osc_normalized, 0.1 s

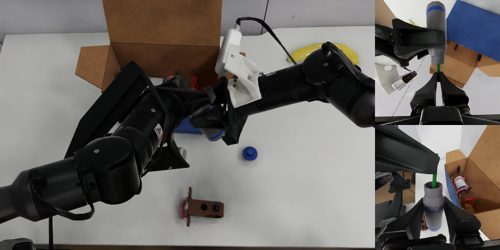R 266 -10 271, 1 85 -53, 96 -16 -24, 40. L 282 24 337, 81 -29 -52, 3 89 -45, 7. Camera -11 -21 851, 40 5 -92, 1 -100 -5

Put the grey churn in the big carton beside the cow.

[0.000, 0.000, 0.000, 0.000, 0.000, 0.000, 0.41, 0.000, 0.000, 0.000, 0.000, 0.000, 0.000, 0.56]
